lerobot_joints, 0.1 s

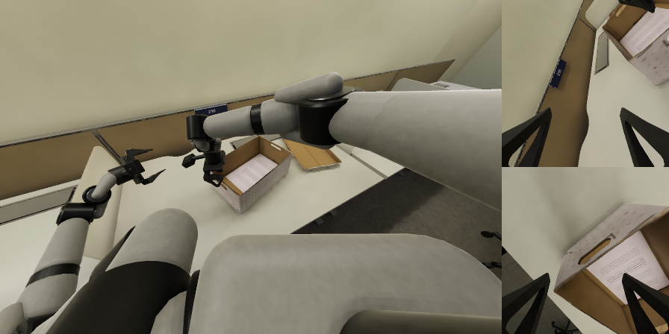R joints -79 -21 -83 -62 34 66 -46, 431 193 208, 0 0 -100, 100 7 0, 89. L joints 30 55 44 -98 19 -44 -51, 460 430 264, 81 -55 -21, -47 -39 -80, 84. Torso joints 650. Base. Camera 63 62 641, 69 0 -72, 0 -100 0
{"right_j1.pos": -78.9, "right_j2.pos": -20.8, "right_j3.pos": -83.2, "right_j4.pos": -62.5, "right_j5.pos": 34.1, "right_j6.pos": 65.7, "right_j7.pos": -46.1, "right_grip.pos": 99, "left_j1.pos": 29.9, "left_j2.pos": 55.1, "left_j3.pos": 43.8, "left_j4.pos": -98.0, "left_j5.pos": 19.2, "left_j6.pos": -44.4, "left_j7.pos": -51.4, "left_grip.pos": 94, "t1.pos": 650.1, "forward.pos": 0.0, "left.pos": 0.0, "turn_left.pos": 0.0}

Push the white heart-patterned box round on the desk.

{"right_j1.pos": -78.9, "right_j2.pos": -20.8, "right_j3.pos": -83.2, "right_j4.pos": -62.5, "right_j5.pos": 34.1, "right_j6.pos": 65.7, "right_j7.pos": -46.0, "right_grip.pos": 99, "left_j1.pos": 29.9, "left_j2.pos": 55.1, "left_j3.pos": 43.8, "left_j4.pos": -98.1, "left_j5.pos": 19.2, "left_j6.pos": -44.4, "left_j7.pos": -51.3, "left_grip.pos": 94, "t1.pos": 650.1, "forward.pos": 8.9, "left.pos": 4.9, "turn_left.pos": -0.4}
